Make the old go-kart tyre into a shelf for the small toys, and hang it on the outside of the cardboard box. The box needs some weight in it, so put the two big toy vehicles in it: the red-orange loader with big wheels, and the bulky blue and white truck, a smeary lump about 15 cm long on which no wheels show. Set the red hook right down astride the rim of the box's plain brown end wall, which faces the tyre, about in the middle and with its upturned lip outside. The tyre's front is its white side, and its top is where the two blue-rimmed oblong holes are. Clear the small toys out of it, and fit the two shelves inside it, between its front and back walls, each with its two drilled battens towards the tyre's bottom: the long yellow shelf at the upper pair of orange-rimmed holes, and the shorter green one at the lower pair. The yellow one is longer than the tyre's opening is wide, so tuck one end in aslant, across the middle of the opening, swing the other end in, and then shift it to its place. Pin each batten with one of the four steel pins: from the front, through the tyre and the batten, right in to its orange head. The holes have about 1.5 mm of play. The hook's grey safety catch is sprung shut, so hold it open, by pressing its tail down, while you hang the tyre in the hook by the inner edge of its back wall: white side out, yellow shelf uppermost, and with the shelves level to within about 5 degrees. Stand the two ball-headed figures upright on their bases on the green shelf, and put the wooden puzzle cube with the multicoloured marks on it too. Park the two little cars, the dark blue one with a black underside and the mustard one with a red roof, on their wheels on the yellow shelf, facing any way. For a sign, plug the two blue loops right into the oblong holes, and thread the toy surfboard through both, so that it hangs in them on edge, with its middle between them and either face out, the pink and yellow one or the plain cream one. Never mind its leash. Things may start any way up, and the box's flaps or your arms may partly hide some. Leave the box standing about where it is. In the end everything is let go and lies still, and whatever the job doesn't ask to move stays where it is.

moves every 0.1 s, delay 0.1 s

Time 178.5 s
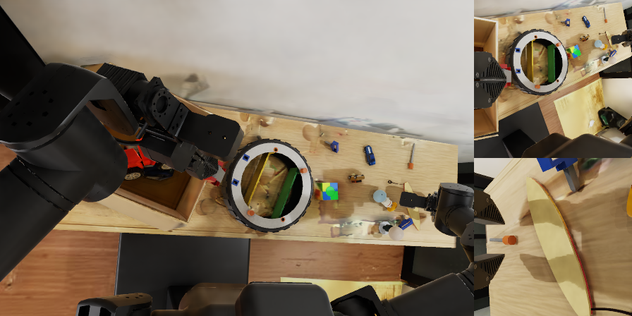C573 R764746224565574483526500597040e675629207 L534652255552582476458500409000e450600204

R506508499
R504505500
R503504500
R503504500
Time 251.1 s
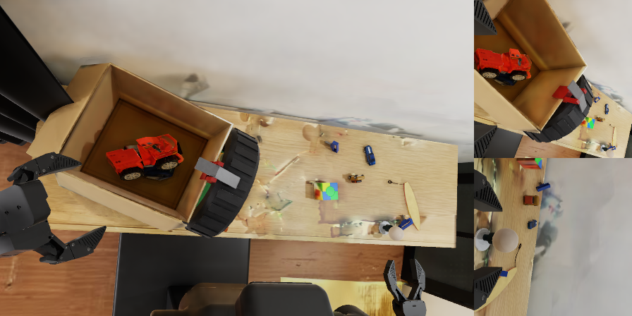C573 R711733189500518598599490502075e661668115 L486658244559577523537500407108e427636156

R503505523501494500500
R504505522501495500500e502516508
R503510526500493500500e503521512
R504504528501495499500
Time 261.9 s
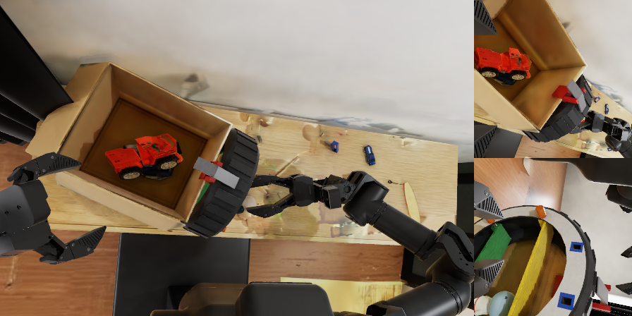C573 R569712238403520484481488597055e684662194 L486658244559577523537500407108e427636156

R513502502
R510502502
R508502502
R507501501
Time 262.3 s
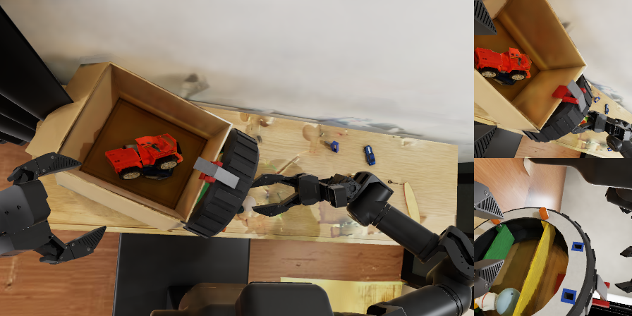C573 R573712239403520484481488598055e684663192 L486658244559577523537500407108e427636156

R506501501
R506501501
R506502501
R506502502
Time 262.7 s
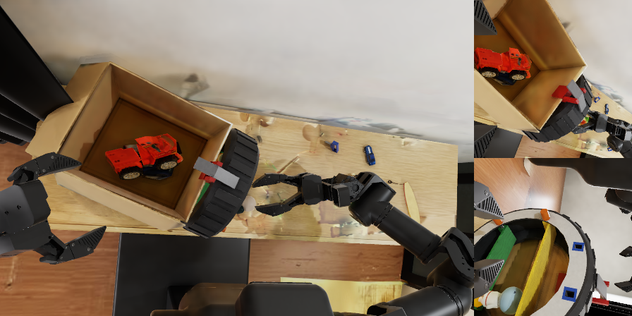C573 R575712239403520484481488598055e685662191 L486658244559577523537500407108e427636156

R504501501
R502501500
hold
hold
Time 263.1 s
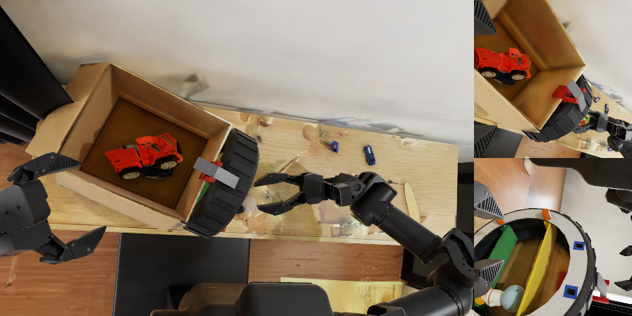C573 R576713240403520484482488598055e685662191 L486658244559577523537500407108e427636156

hold
R504498495504498499520
R507495490508496499520
R511490484514494498515
R513489479517492497505
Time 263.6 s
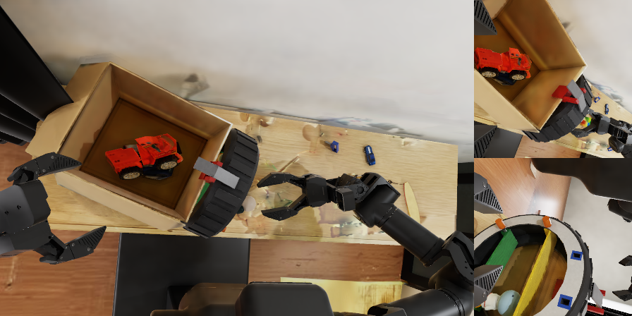C573 R578711236404523482477481595072e685661188 L486658244559577523537500407108e427636156

R514483476523492496500
R513480473528492496500
R507480478530495496500
R500483482530498496500
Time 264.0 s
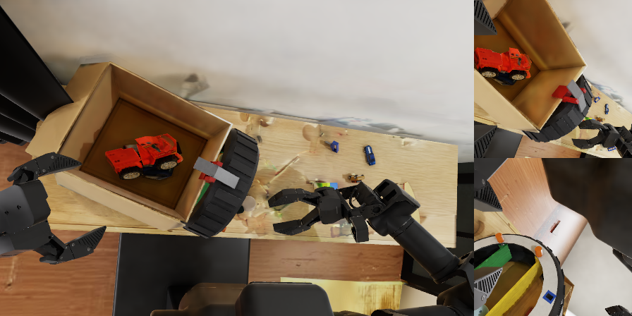C573 R583706227408534480466455583075e688658178 L486658244559577523537500407108e427636156

R498488487529494498500
R499494491529490500500
R500501496528488502500
R501504497527487503500
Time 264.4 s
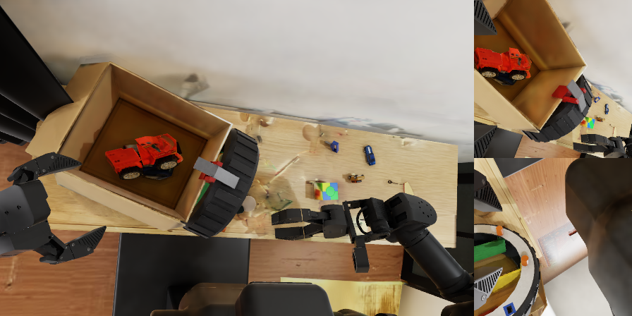C573 R583702221410543489458426553075e688655169 L486658244559577523537500407108e427636156

R502507499527487502500
R502508501528487503500
R502509502527485501500
R502511503526484498500
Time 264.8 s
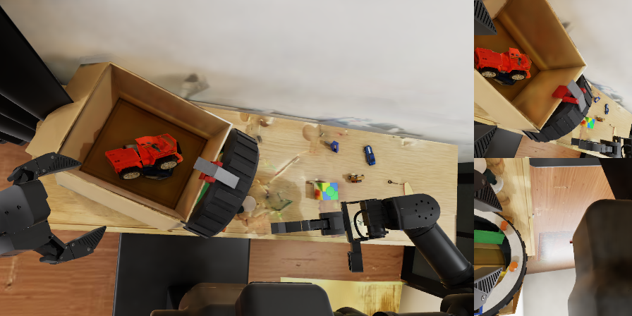C573 R583705219410543490456411511075e688655174 L486658244559577523537500407108e427636156

R500512504524482495500
R499514505522480492500
R498515505520478491500
R498515505519477490500
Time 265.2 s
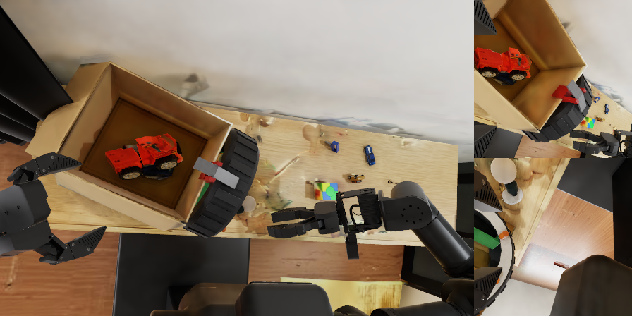C573 R584712221419556483452420464075e687653185 L486658244559577523537500407108e427636156

R498516506518476489500e488504542
R498515507517476488500e484506543
R496516507515476489500
R497516507514476488500
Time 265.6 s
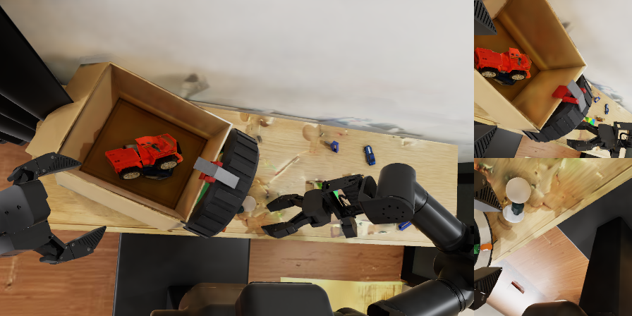C573 R584719223435572475457439434075e682653200 L486658244559577523537500407108e427636156

R496516507514475488500
R497515507514475488500
R497514506512475489500
R497514507510476489500
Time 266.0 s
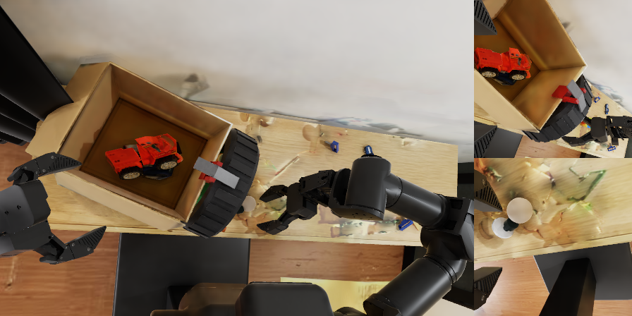C573 R584727227462588473479463409075e671651219 L486658244559577523537500407108e427636156

R497513506509478490500e469480530
R498513504508480491500e470475524
R502512505508482491500
R501511504507483491500
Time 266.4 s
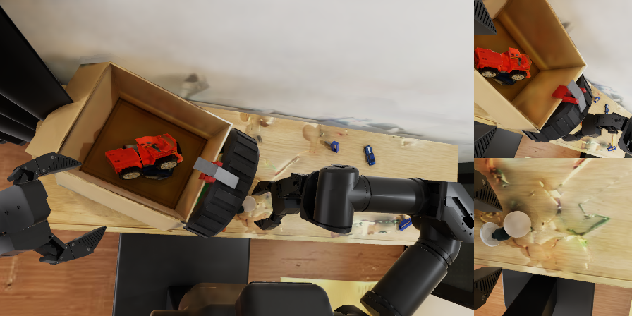C573 R583732230482596477503477403075e659645230 L486658244559577523537500407108e427636156

R500506502503490495500
R500502499500496498500e493489503
Re498491500
hold
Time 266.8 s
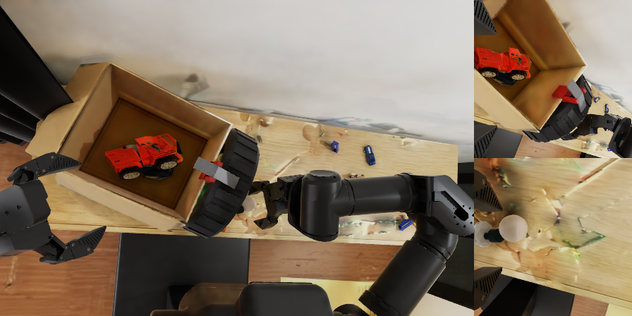C573 R583734231490597479514480403075e652642234 L486658244559577523537500407108e427636156

hold
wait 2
R499504503503494497500
R499509506505487494500
R500509504505485493500
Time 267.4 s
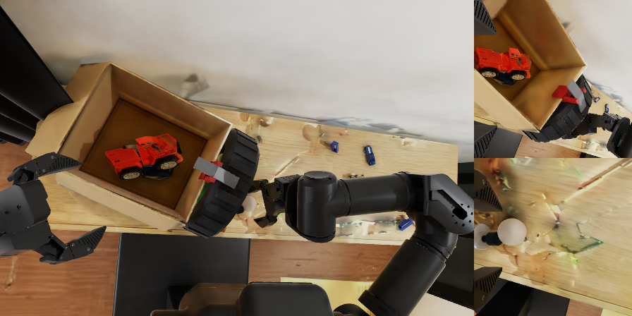C573 R583735232495598482519483403075e649640236 L486658244559577523537500407108e427636156

R501508502504487494500e475479508
R500505501502491496500e480479504
R502503503502494497500
R502502503502497498500
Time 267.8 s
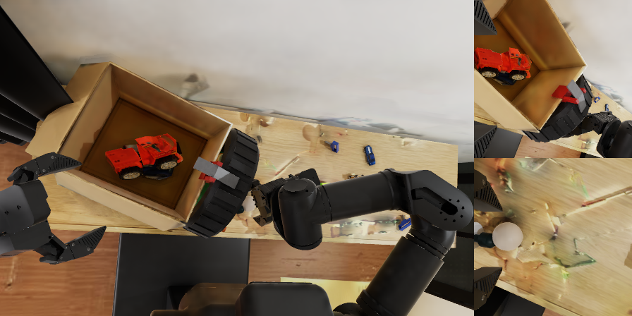C573 R582738233503599486533485407075e641634239 L486658244559577523537500407108e427636156

hold
Re496493500
Re497493499
hold
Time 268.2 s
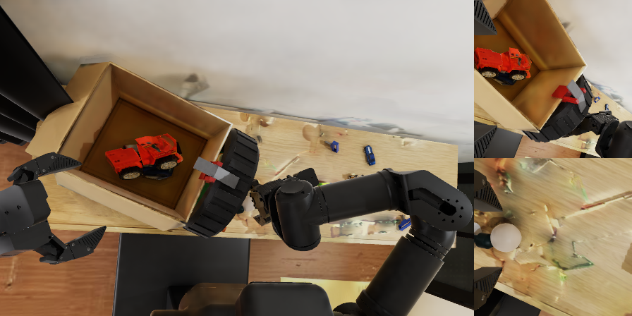C573 R583739233505599487535486407075e639632239 L486658244559577523537500407108e427636156

hold
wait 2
R503493505496501501500
R506486510493503503500
R503483508497505501500
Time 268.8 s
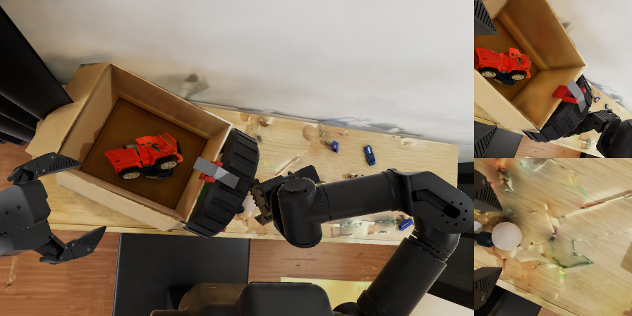C573 R583737234504598483535482408075e639630238 L486658244559577523537500407108e427636156

R498484500500504498500
R494487497501501498500
R495490499501501498500
R497494499
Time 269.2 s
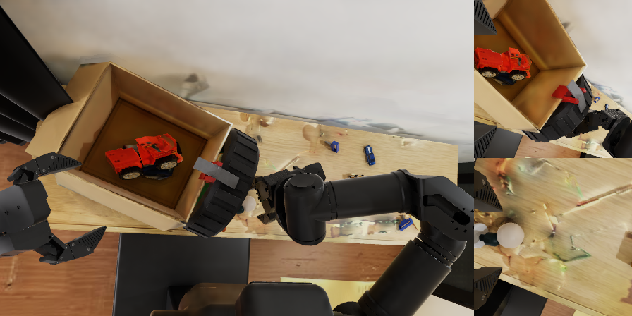C573 R583731234505598481530480407075e640627237 L486658244559577523537500407108e427636156

R498497501
Re497494499
Re497494499
hold
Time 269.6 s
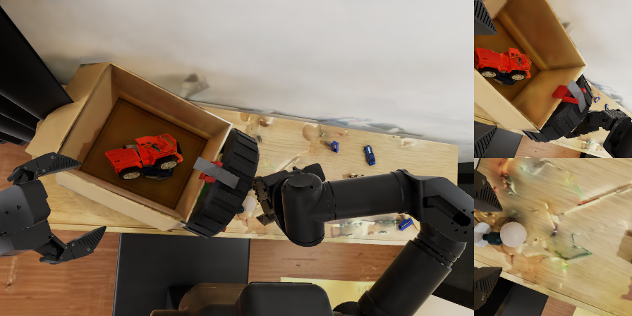C573 R582730234506598481529480406075e638625237 L486658244559577523537500407108e427636156

hold
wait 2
R500515497506500502500
R501529494511500503500
R502521489505500502500
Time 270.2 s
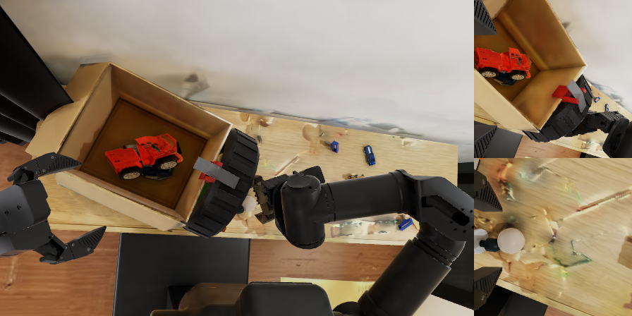C573 R582734235504599489529488405075e639627238 L486658244559577523537500407108e427636156

R501522491506499502500e500510503
R501530495511500504500e498513505
R504522490505499501500
R503515494
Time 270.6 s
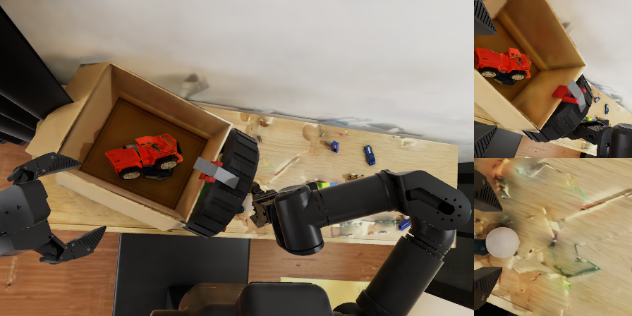C573 R583744233500600501530501405075e638633240 L486658244559577523537500407108e427636156

R500514501
R500516502
R499515502e495503502
R500509500500500500460e496499501
